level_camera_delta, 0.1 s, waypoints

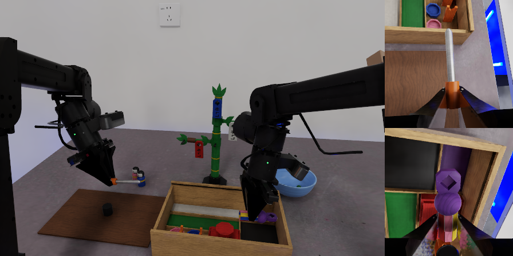R 122 376 447, -18 97 -18, 0 -18 -98, 21. L -188 334 508, 47 84 -27, -16 -22 -96, 14. Camera 478, 0 38 93, 100 0 0

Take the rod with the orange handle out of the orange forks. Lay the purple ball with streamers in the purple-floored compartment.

R506544481480518500488 L500500500500500500486
